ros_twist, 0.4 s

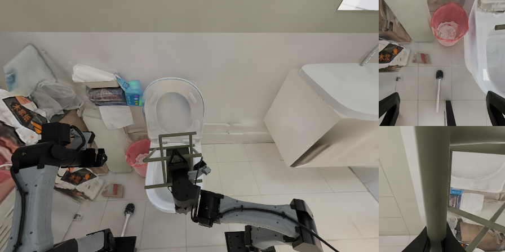R 244 9 766, 99 17 -1, -1 1 -100, 8. L 271 353 700, 47 1 -88, 1 -100 -1, 98. Camera -57 -24 1250, 67 -4 -74, -4 -100 1

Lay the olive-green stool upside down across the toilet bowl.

right_twist: {linear: {x: 0.032, y: -0.004, z: -0.099}, angular: {x: 0.03, y: 0.02, z: -0.01}}
right_gripper: {position: 0.000}
left_twist: {linear: {x: 0.000, y: 0.000, z: 0.000}, angular: {x: 0.00, y: 0.00, z: 0.00}}
left_gripper: {position: 0.098}
